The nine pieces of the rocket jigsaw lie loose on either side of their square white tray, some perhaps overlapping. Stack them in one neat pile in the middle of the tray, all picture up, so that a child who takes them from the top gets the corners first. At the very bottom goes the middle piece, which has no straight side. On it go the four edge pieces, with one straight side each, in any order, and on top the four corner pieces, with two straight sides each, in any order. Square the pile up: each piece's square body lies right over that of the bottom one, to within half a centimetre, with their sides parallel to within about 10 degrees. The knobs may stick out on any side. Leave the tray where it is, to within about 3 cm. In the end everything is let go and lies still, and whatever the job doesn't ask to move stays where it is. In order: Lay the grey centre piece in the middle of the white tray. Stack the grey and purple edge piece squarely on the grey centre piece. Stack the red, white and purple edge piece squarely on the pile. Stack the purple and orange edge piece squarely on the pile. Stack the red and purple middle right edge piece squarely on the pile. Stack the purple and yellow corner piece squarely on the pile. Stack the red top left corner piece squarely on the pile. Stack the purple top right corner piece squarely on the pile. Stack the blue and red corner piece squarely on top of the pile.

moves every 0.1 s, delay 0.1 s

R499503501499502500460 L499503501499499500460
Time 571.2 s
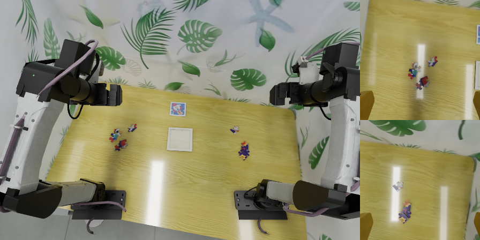C563 R591636340501588547600501497094 L439636342500589546600501499094

R497506501498503501460 L499506501498498499460
R493514503496508502478 L497515502496494499477
R490520505495511503495 L496522504494491498495
R487530506492517504500 L493532506492487497500
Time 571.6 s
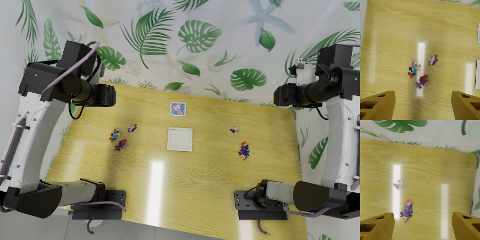C563 R589639340501590544600502495052 L439639342499590544600501501051

R486536507490522505500 L491538508490484496500
R483544508488527505500 L490545508488481495500
R482548509488530506500 L490550508487480494500
R481552509487532506500 L490555508486478494500
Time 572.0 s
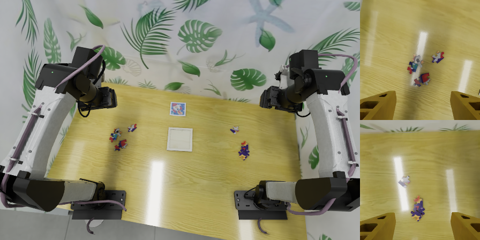C563 R583652342503595532598504478051 L435652344495594533599499517051

R481554509487534506500 L490557507486477494500
R480556508487534505500 L490559507486477494500
R480557508487533505500 L490559506487478494500
R481556507488531505500 L491557505488479494500
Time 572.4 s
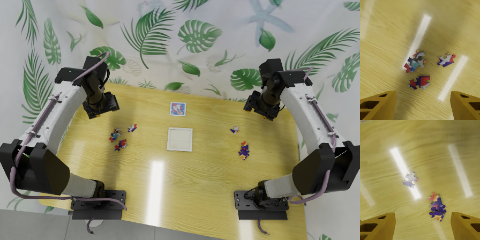C563 R576672345505599514587503451051 L432672347494599516592499539050

R482554506489529504500 L493555504488481494500
R484549504491524504500 L494551502490484495500
R485546503493520504500 L495547501492486496500
R489538501495515504500 L497539499494490497500
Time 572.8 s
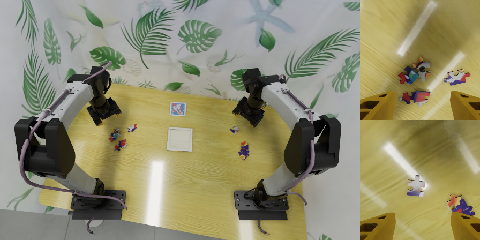C563 R571690347504600501572498430051 L429690349497600504584500555050

R491533500496510503500 L498533499496493498500
R493522499498506502500 L499524499498496499500
R494516499499504501500 L498517498498497499500
R495508499 L498509498498498499500
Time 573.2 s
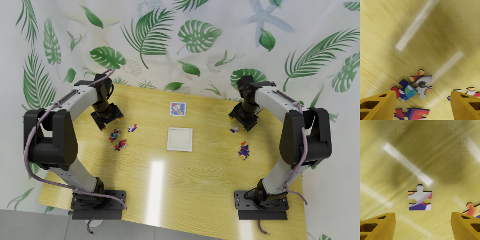C563 R569701347502600497564497423051 L429700349498600500580501560050

R496505500 L498506499
R497503500 L499504499
R497503500 L499504499
R497503500 L499503499
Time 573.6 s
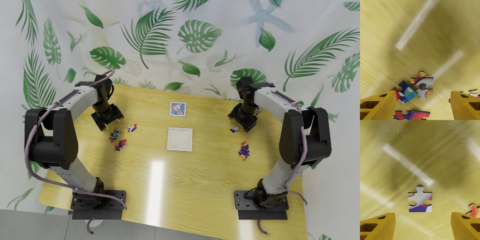C563 R569701347502600497563497423051 L429701349499600500580501560050

R497503500 L499503499
R497502500 L499503499
R498501500 L499503499
hold
hold
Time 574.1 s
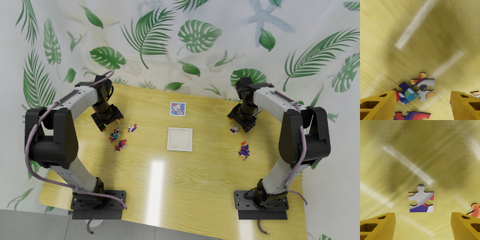C563 R568702347501600497563497422051 L429702349499600499579501561050

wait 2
L500503500
L500507499501499500500
L500512498
L500515497
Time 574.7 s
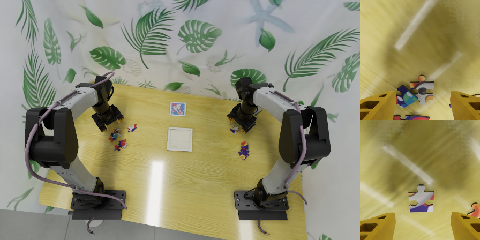C563 R568702347501600497563497422051 L429703349499600500579500561050

L500516498
L500515498
L501511498
L501508499
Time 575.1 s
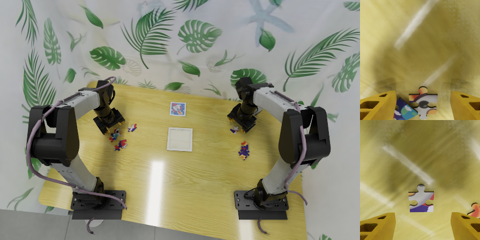C563 R568702347501600497563497422051 L429709348499600500579501562050

L501506500
L501505500
L501503499
hold
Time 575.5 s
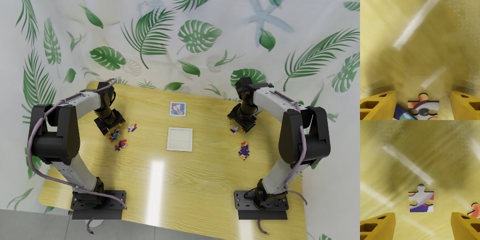C563 R568702347501600497563497422051 L429710348499600500579501562050

L502502498
L503502496
L504502494
L505502493
L505502492
L505502490
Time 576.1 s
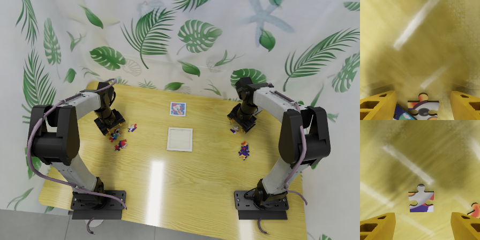C563 R568702347501600497563497422051 L429710348499600501578500563050

L507502489
L508502488
L507502488
L506502490
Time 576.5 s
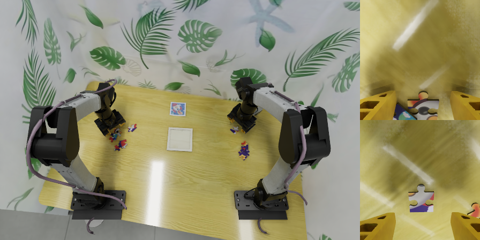C563 R568702347501600497563497422051 L429710348499600502578500563050

L506503490
L506503491
L506503490497501500500
L506503490497501500500
L506503491497501500500
L505503492
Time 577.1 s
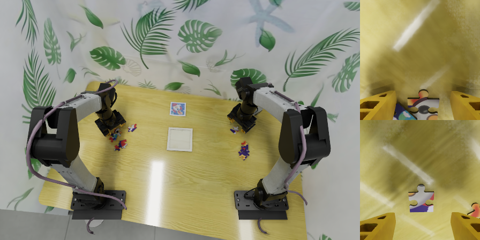C563 R568702347501600497563497422051 L430710347498600502577500563050

L504503494
L504503494
L504503494
L504503494498502499500
L504503494498502499500
L504503493498502499500
L503503494
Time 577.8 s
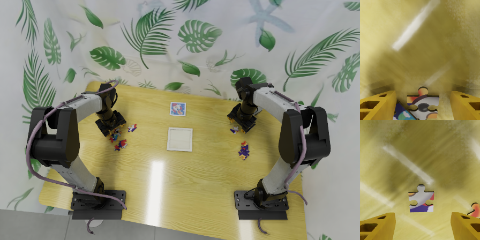C563 R568702347501600497563497422051 L430710347498600502577500564050

L503503495
L502503495
L502503495
L502503495
L502503495
L502503495
L502503495
L502503495
L502503495
L502503495498501499473
L502503495498501499473
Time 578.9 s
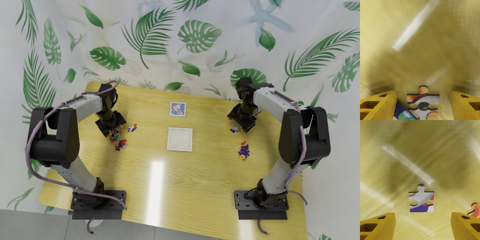C563 R568702347501600497563497422050 L430710346498600502577500563043

L501503497498501500487
L501503498498501500495
L501503498498501500495
L501502499499501500495
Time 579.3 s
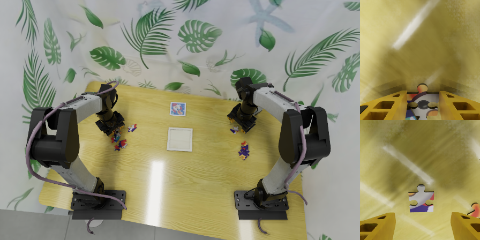C563 R568702347501600497563497422050 L431710346499600501578500563029

L502502501499501500505
L503501502
L504499504
L506498507
L507497510
L507496513
L506492515503500499500
L505488515505500499500
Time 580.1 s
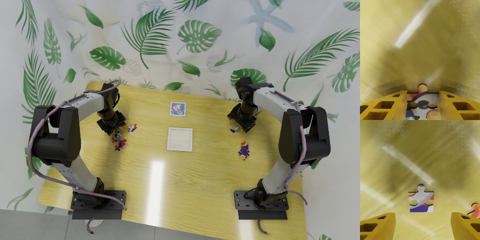C563 R568702347501600497563497422050 L432710346498600498578502562029

L505479517508500498500
L506469520512500498500
L514461520514503499500
L523454519516506499500
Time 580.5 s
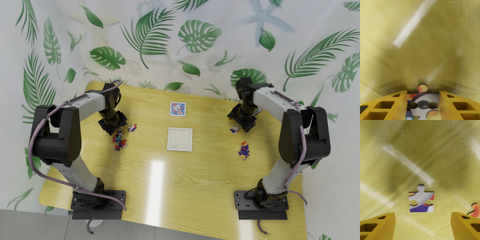C563 R568702347501600497563497422050 L434709346500600499579501561029

L538456515514510498500
L548460512511512498500
L560465508508516499500
L568467507508518498500
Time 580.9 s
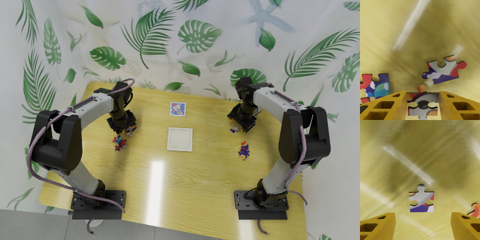C563 R568702347501600497563497422050 L450702343501600501589498546029

L575472505506519499500
L577478502504520500500
L576482501503520500500
L575483502504519499500
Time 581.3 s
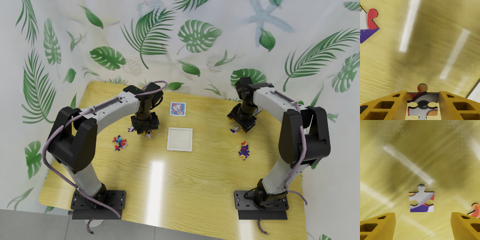C563 R568702347501600497563497422050 L472699339500600499597500523029

L569486504504517499500
L564490504504516499500
L552495506504513498500
L543498508505511497500
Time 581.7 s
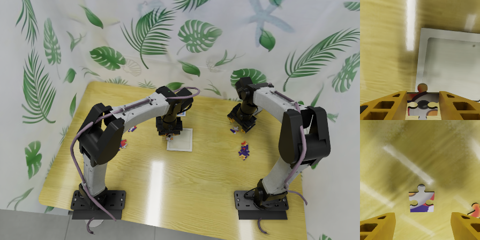C563 R568702347501600497563497422050 L493700336497600496600503502029

L528497511505507497500
L519495513505505497500
L513495514505502496500
L511497515506502496500
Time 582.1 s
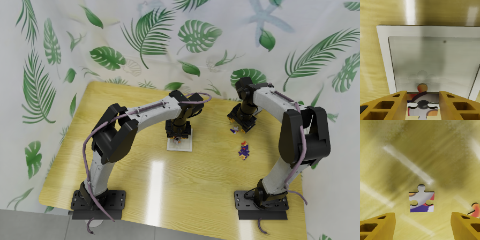C563 R568702347501600497563497422050 L499704334495600495600504495029

L510499514506501496500
L507502512505501497500
L504504509504501499500
L503504509503501499500
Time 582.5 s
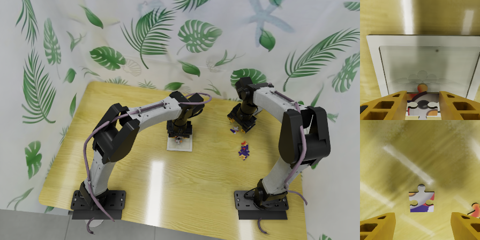C563 R568702347501600497563497422050 L501706335498600497600502494029

L504502509503501499500
L504500509504501498500
L504499510504501498500
L504497509504501498500
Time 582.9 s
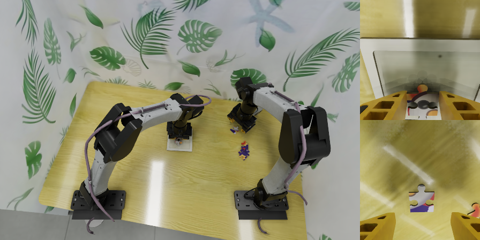C563 R568702347501600497563497422050 L501709335497600496600503494029

L505495510504501498500
L504495510504501499500
L505494510504501499500
L505494510504501498500
